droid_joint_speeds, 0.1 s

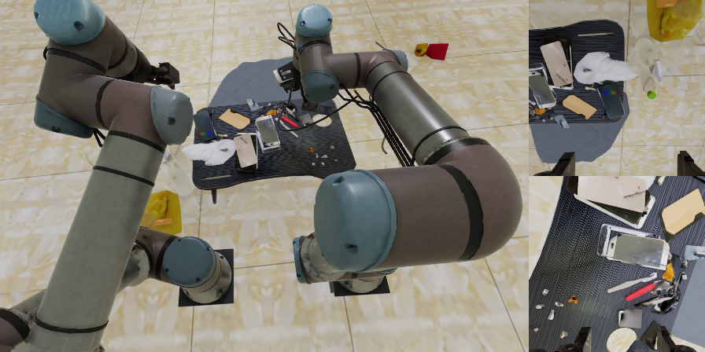R joints 91 -97 114 -121 -92 71, 482 -95 256, 24 -3 -97, 91 35 22, 61. L joints 72 -127 112 -102 -81 -16, 368 291 436, 49 0 -87, -1 100 -1, 88. Camera -172 47 930, 49 -1 -87, -6 -100 -2

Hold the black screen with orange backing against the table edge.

[0.21, 0.59, -0.22, -0.24, 0.18, 1.30, 0.30, 0.00, 0.00, 0.00, 0.00, 0.00, 0.00, 0.00]
